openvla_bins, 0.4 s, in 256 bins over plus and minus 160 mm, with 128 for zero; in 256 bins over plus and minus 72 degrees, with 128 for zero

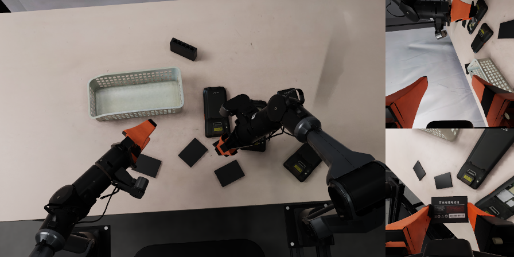R 98 39 1027, -46 37 80, 70 -40 59, 72. L -106 12 896, 65 -64 42, -25 34 91, 92. Camera 1105, 0 -26 -96

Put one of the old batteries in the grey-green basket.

167 94 163 155 136 76 134 108 109 171 87 136 89 236
